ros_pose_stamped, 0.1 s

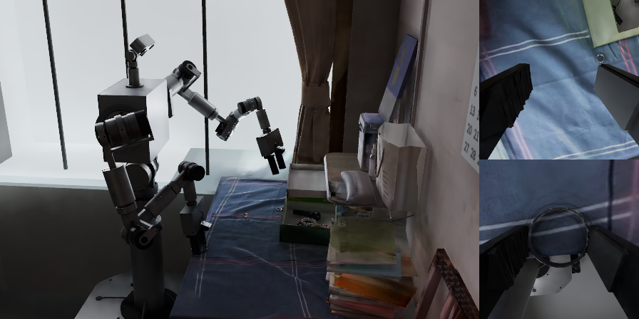R 202 -210 14, 13 -1 -99, -11 -99 0, 58. L 465 250 143, 32 -13 -94, -35 -94 1, 64. Camera 512 -1773 921, -10 93 -34, 99 11 0
right_pose: {position: {x: 0.2021, y: -0.2105, z: 0.0144}, orientation: {x: 0.996, y: -0.053, z: 0.066, w: 0.003}}
right_gripper: {position: 0.0580}
left_pose: {position: {x: 0.4647, y: 0.2503, z: 0.1434}, orientation: {x: 0.969, y: -0.175, z: 0.173, w: 0.035}}
left_gripper: {position: 0.0636}

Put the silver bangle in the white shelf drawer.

right_pose: {position: {x: 0.2035, y: -0.2104, z: 0.0162}, orientation: {x: 0.996, y: -0.053, z: 0.067, w: 0.003}}
right_gripper: {position: 0.0167}
left_pose: {position: {x: 0.4646, y: 0.2502, z: 0.1432}, orientation: {x: 0.969, y: -0.175, z: 0.172, w: 0.035}}
left_gripper: {position: 0.0637}
